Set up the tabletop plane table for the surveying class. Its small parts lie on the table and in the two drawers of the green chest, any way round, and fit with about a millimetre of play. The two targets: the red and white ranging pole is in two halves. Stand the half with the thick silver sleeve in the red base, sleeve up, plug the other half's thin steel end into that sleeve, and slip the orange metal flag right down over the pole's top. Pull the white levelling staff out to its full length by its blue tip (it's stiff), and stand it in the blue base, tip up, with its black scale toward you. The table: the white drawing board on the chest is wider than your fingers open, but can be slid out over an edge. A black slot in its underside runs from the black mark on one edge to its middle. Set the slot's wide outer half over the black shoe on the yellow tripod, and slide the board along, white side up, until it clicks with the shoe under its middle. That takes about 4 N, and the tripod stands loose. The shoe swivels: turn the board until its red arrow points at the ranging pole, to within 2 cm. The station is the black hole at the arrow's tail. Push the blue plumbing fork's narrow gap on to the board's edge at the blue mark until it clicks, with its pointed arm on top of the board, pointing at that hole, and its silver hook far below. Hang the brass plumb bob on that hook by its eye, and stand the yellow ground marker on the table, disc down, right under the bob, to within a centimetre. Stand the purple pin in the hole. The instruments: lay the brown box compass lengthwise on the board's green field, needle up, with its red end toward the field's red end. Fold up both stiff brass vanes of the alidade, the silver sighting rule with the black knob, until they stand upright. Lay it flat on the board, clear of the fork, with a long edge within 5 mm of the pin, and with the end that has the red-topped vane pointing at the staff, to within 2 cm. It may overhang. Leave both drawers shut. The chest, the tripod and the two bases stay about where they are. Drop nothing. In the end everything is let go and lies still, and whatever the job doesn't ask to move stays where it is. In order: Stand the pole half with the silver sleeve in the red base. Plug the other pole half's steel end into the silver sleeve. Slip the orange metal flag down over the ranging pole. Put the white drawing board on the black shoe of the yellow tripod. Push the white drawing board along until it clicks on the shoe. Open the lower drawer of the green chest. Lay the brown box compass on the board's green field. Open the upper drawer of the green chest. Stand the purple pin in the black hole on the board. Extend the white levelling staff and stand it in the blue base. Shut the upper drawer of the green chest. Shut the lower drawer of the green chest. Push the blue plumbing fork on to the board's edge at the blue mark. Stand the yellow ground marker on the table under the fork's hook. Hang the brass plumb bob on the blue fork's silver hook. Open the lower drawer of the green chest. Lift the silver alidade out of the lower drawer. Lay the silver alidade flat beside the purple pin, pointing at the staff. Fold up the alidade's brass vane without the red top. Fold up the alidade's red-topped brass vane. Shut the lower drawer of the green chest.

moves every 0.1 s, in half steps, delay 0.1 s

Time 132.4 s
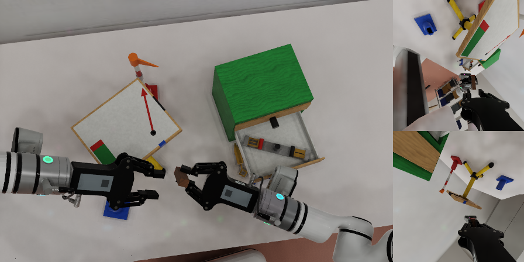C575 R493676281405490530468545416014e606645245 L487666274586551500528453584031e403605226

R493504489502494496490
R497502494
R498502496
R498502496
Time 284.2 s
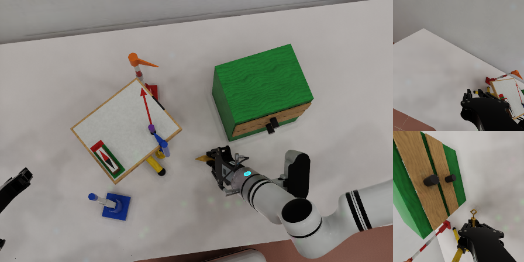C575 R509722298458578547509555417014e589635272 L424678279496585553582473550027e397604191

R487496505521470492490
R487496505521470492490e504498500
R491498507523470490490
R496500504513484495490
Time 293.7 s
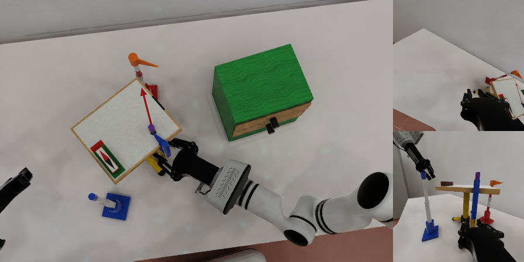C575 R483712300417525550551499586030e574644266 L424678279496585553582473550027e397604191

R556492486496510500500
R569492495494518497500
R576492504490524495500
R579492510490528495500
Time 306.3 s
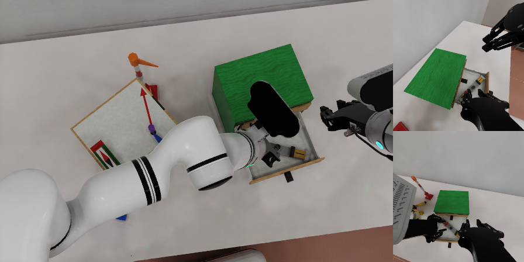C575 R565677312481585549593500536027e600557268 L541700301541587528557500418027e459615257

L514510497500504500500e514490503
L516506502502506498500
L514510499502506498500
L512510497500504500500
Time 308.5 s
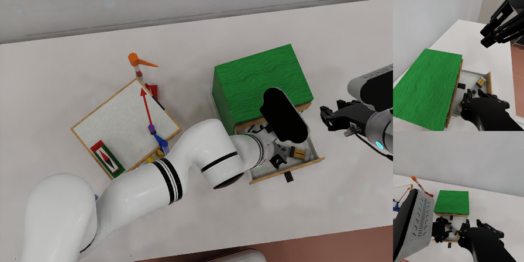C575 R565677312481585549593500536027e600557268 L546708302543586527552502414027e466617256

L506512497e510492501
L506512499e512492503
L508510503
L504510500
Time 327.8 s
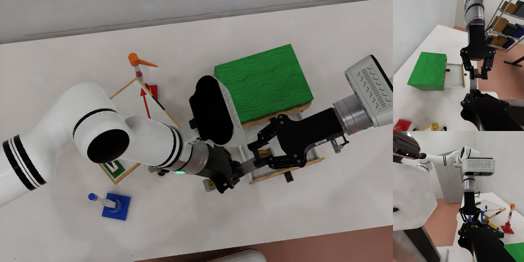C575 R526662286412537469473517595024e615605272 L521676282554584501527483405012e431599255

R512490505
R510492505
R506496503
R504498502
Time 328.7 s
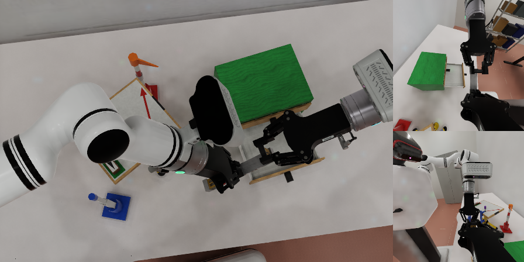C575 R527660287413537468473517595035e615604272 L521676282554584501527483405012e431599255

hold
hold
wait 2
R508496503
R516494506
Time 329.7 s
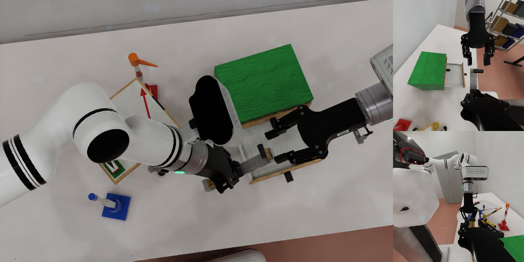C575 R534658289413537469473518595037e615603271 L521676282554584501527483405012e430599255

R510492505 L496500500500490498490
L492500501499482494490
R497502494494506501500 L484498502499474492490
R495508489488514503500 L478498504499466492490
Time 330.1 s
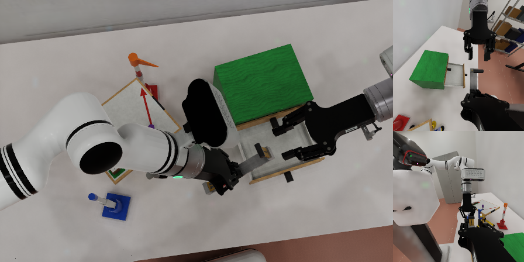C575 R535657290412536469475519595037e617603270 L520676282557582506539480410012e426599252

R498516484480522502500 L478498502499466490490
R498518480474526503500 L478496504499466488490
R498520476471526505500 L478496504499468486490
R498522476471526505500 L478498504499468486490
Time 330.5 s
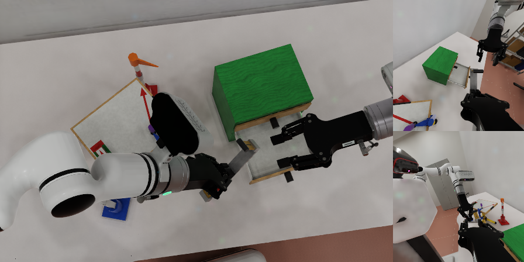C575 R534660286407529479490534593037e622605264 L516676282561577520558474423012e417600245

R496520476471524507500 L476498502497468486490
R496520476471524507500 L478498500498470484490
R495520475471524509500 L478498502498468484490
R496520476469522511500 L478498500498468484490
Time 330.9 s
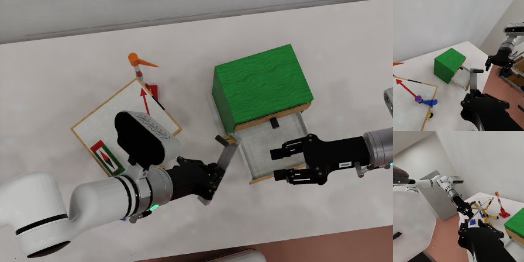C575 R534664281403521491503552585037e626610256 L511675282563570533572464440012e410606235

R495520473469522511500 L480500498496470481490
R495520475469522511500 L480502496494470479490
R495520473469522513500 L480500496494470477490
R495520475470520515500 L481500494494470477490
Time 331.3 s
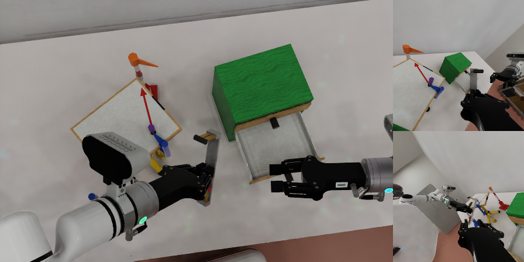C575 R533668277401513502511570571037e628616248 L507674282564563545577452458012e406618221

R493518473468518515500e497534472 L480498496495472475490
R494518477468518517500e493534471 L482496496495472475490
R494516477470518517500 L482496498495472473490
R493518475470518517500 L484496496495474471490
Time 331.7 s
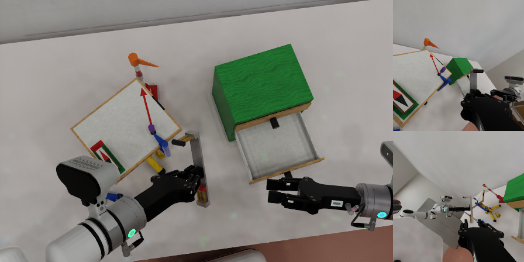C575 R532672272401503513510585552037e627623241 L503674282564553556574438475012e407627203

R493518475470518519500 L480498500495474473490
R494518477470516521500 L478500500495474473490
R495518475470514521500 L478498498495474471490
R493518475472514521500 L478500498495476471490
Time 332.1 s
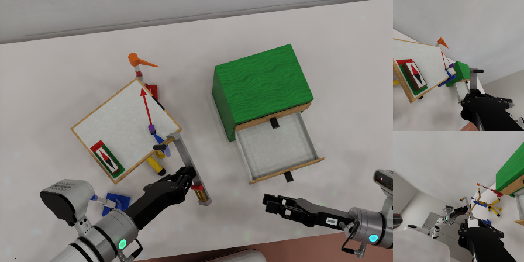C575 R532676267403494525503595532037e623632233 L499673282562543566563423490012e410631188

R493518475471514523500 L480498498495476469490
R493516475471514525500 L478498500495476469490
R491516475471512525500 L478498500497478468490
R491516475473512525500 L478496500497480468490
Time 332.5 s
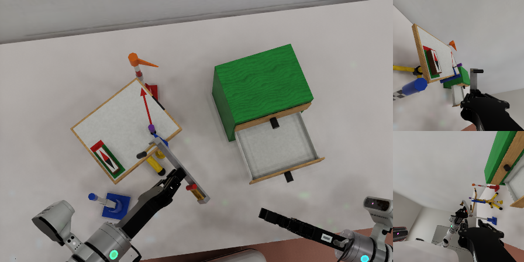C575 R531680262408485536489599512037e614642226 L495673281559531574545411501012e413631180

R490516479475512526500 L480496500497484474490
R488514479475510528500 L484498500498488480490
R471504493482506518500 L490500499499492490490
R453494509491504511500 L496500502
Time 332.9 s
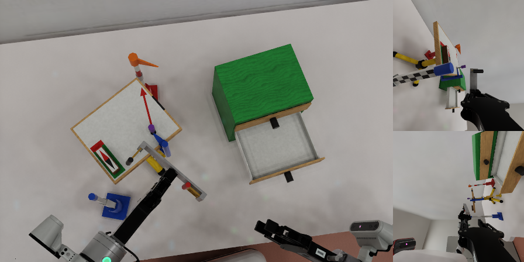C575 R529682259413478545473596497037e604650221 L492673281556524579531405507012e413630178

R449488523497502506500 L500496502
R443484528 L502496500
R442482532
R447484531
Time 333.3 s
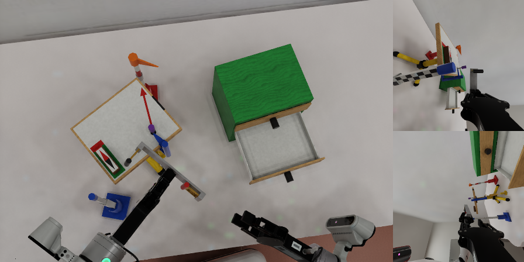C575 R518680264414476546471596496037e603651222 L492673281556524579531405507012e414631177

R466490521
R472490515
R470492517
R470490515
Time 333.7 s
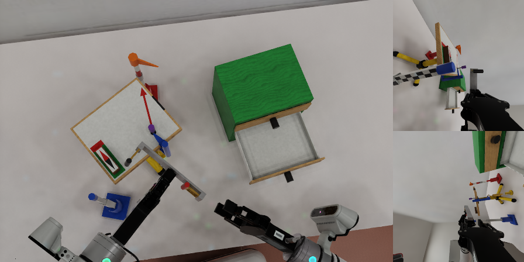C575 R511678268414476546471596496037e603651224 L492672281556524579531405507012e414631177

R474492513
R483494508e501500514
R485494509e501500514
R485494507
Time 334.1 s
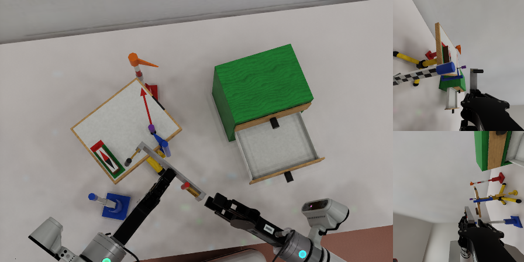C575 R508677270414476546471596496037e602651225 L492672281556524579531405507012e414631177

R485496507
R485496509
R483494508
R487494507
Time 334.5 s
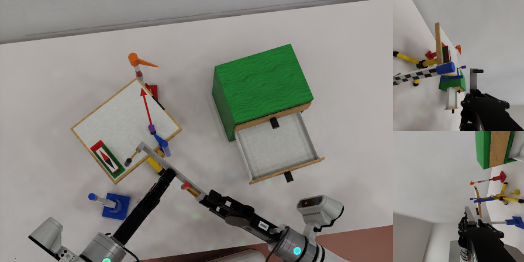C575 R505676271414476546471596496037e601651227 L492672281556524579531405507012e414631177

R494496503
hold
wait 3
R487496505498500502500
R477494510
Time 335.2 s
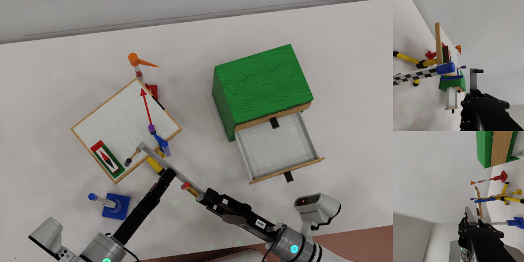C575 R504676272414476546471596495037e601652227 L492672281556524579531405507012e414631177

R472490513498498504500
R474492513
R479494510498498502500
R487496505
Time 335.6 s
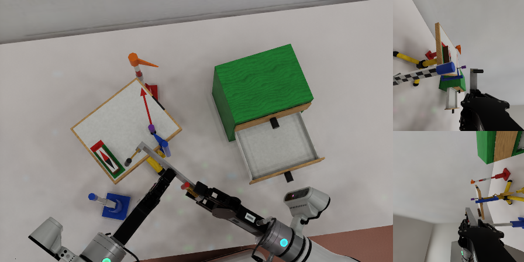C575 R499675274414476545469595493037e599653229 L492672281556524579531405507012e414631177

R491496505
R489496507
R487494507
R490496503
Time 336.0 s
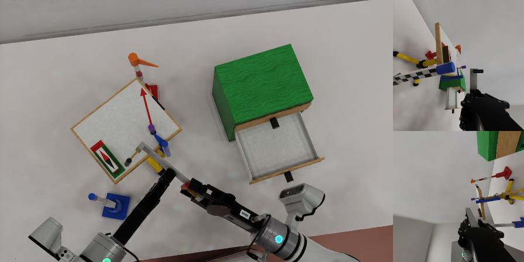C575 R497674276414476545469595493037e598653230 L492672281556524579531405507012e414631177

R490498503
R487498507
R491498505
hold
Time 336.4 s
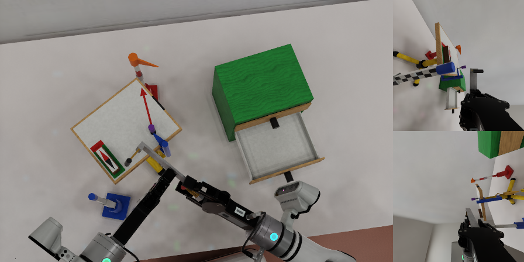C575 R495673276414476545469595493037e597653230 L492672281556524579531405507012e414631177

hold
hold
R500498500500500500463
R500498500500500500463
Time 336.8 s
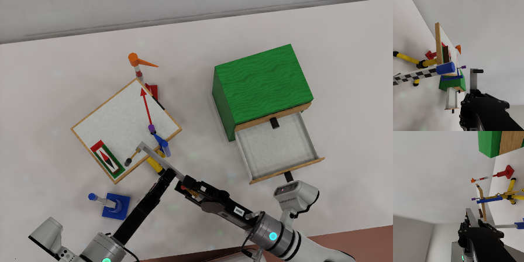C575 R495673276414475545469595493024e597653230 L492672281556524579531405507012e414631177

R502500500500500500476
R502500500500500500477
R502500500500500500477
R499500494
R495498489
R493498485
R492496479
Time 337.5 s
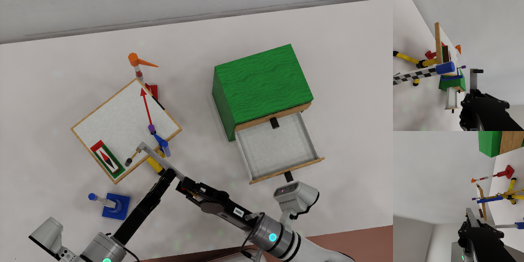C575 R495673276414476546469595493024e597653229 L492672281556524579531405507012e414631177

R492496477
R494498477
R498498478
R500500478
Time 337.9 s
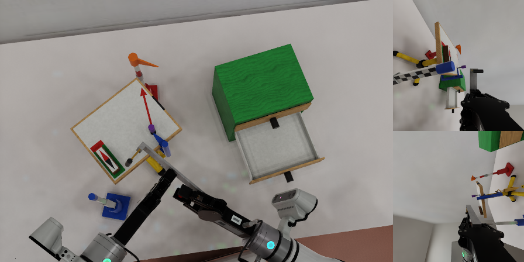C575 R494672272414475545469595493024e598653227 L492672281556524579531405507012e414631177

R504500480
R506500483
R508502483
R510502485
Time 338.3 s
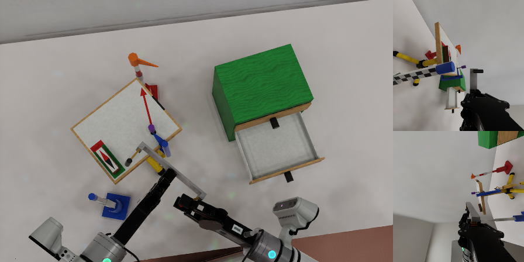C575 R494672268414475545469595493024e598653225 L492672281556524579531405507012e414631177

R507502491
R507502491
R509504489
R509502491e503498506
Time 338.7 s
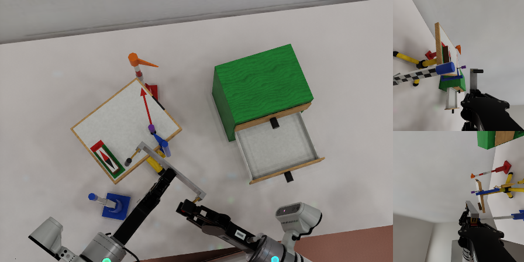C575 R496673266414475545469595493024e599653224 L492672281556524580531405507012e414631177

R509502495e503498506
R507502495
R504502496
R504502498
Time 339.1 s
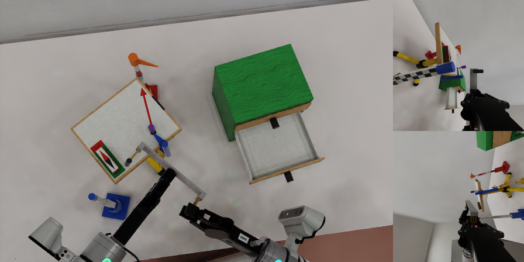C575 R497673265414475545469595493024e599652225 L492672281556524579531405507012e414631177

hold
hold
R502500498500500500515
R502500498500500500515
R502500498500500500512
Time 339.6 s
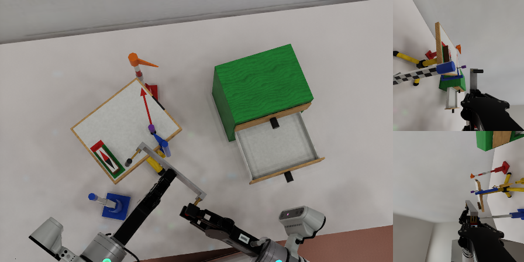C575 R497673265414475545469595493035e599652225 L492672281556524580531405507012e414631177

hold
hold
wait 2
R509504495 L495494510499504508490
R519506490 L488488519496506518490
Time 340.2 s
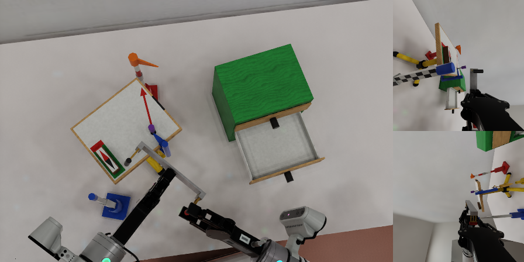C575 R498673265414475545469595493037e600652224 L491672282556526579533406507012e414631177

R532510485 L483478530495508528490
R538510484 L481480530493508533490
R547506509503500492500 L485480529493510531490
R553500534506500484500 L489482527493512529490
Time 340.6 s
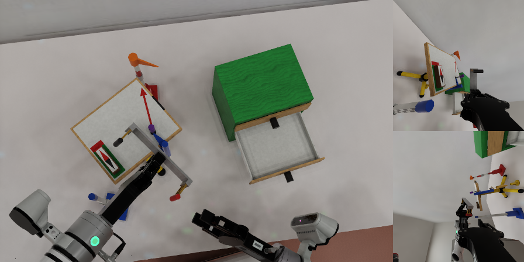C575 R505675263414477545471595493037e604650224 L486668288552541575553416509012e413632181

R543498535505500486500 L494488519496510522490
R540500536506500484500 L496488518496508520490
R545498547506500481500 L490492519494508521490
R554496558508500479500 L492484523498512524490
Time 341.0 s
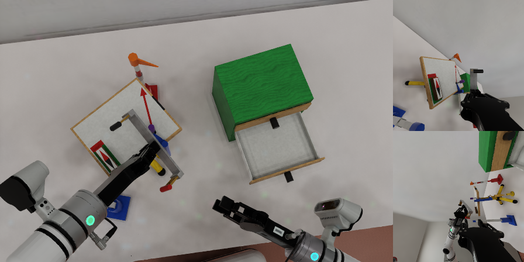C575 R514674271412485544482598497037e614643228 L484666293549552569566425509012e410630193

R553496554509500475500 L490490521496512524490
R553496554509502473500 L488490523495512526490
R546498543506502477500 L488492521496510524490
R546500545507502473500 L490492523494514523490
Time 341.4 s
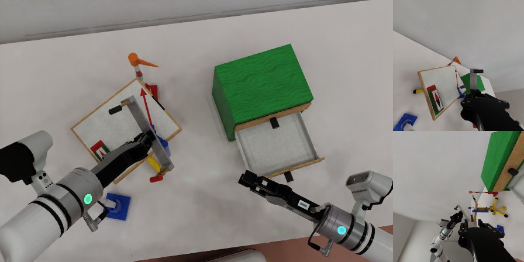C575 R524674281411498545499600502037e624631232 L482665296545563563578438506012e405623208

R549498547507504469500 L487494525491516527490
R538496536504504476500 L490490523496510520490
R539500532503502474500e524440519 L492492521496514522490
R546502541505504468500e526426521 L488500521491518527490
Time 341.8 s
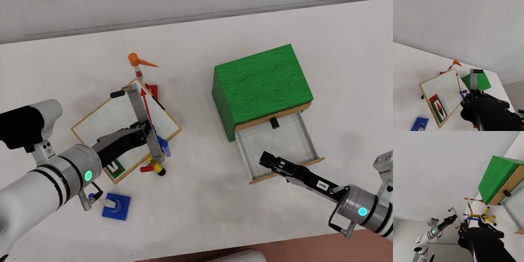C575 R533674289413513547518598506037e630619235 L480665300540574555587451501012e405613223

R552500546504504462500 L489496527491520529490
R548500541502504462500 L492500523489520529490
R544500537504504462500 L494502523487522529490
R545502533502506462500 L498502522487522527490
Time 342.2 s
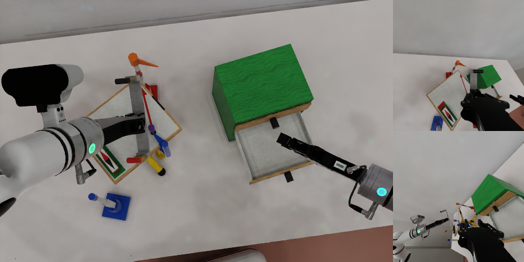C575 R542674298421534551544590508037e634604237 L477666305530585542595471490012e410603237

R543504529498506462500 L502504518485522525490
R542504524498506464500 L504510517486524523490
R538506522496506463500 L505512515486524523490
R536508520494506463500 L505516511484524522490
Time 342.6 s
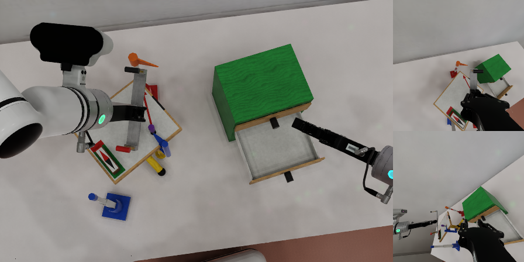C575 R551674305436554554567574506037e635596234 L475669308520594529596487477012e421596248

R535508516492506463500 L509518511482526520490
R533512511492506465500 L511522509482526520490
R529510509491506467500 L514524505480526518490
R527506515493504467500 L516526502480524516490
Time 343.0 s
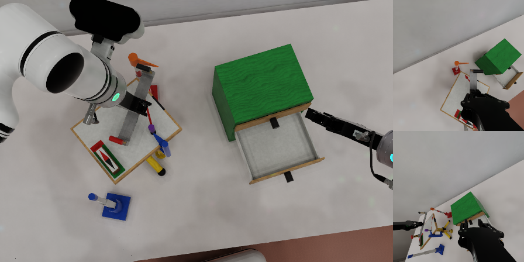C575 R559677308455572553584554498037e635599232 L475673311509599513591497459012e435594257

R511498513498500480500 L514516499489514509490
R507496511498500482500 L517516496489512507490
R511498509496502479500 L508518499489512509490
R509494513498500482500 L512518497489512509490
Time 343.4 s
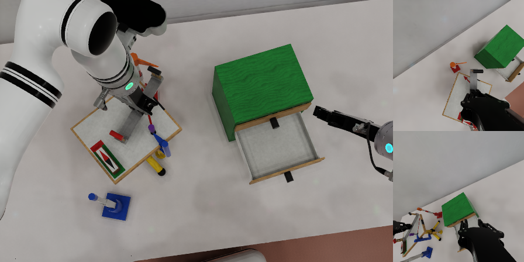C575 R563677311468580551591540494037e634600239 L476677311503600504587499451012e449593261

R507498509497500486500 L513514495491510507490
R505500507497502488500 L513512493496506504490
R505498507497502488500 L513512491
R503496506497500488500 L509512493
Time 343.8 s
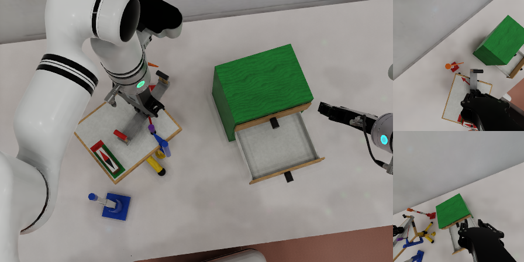C575 R565677312478584550595530491037e632600247 L479680311501600500584499446012e459594262

R502498504499500490500 L505510494498502502490
R502498504 L502506498e518500500
R496498502
R496498500
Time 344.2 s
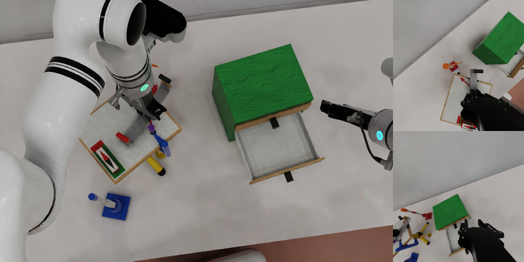C575 R566677313482585549596526491037e631600251 L479681310500600499584499446012e460594262

hold
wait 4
L502500498
L504502498
L508504499
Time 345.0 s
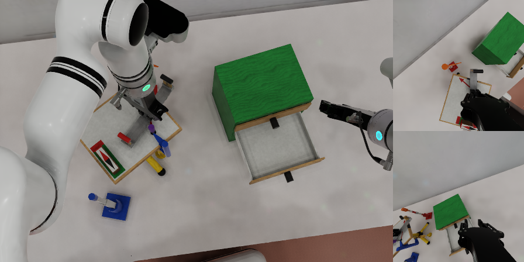C575 R565677313481585549596526491037e630600251 L480681310500600499584500445012e461595262

L510506497
L512506497e490504499
L510506497e488504501
L506504499e486504501
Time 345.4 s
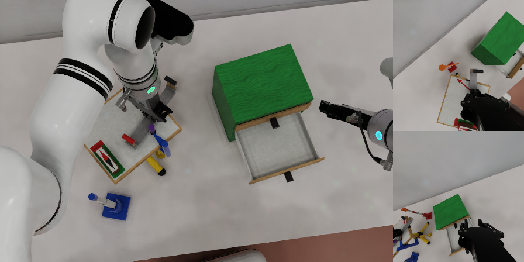C575 R565677313481585549596526491037e630600251 L482682309500600499584500446012e461595262

L504504498e484504500
L502504498e484504500
L500504500e484502500
Le486502501
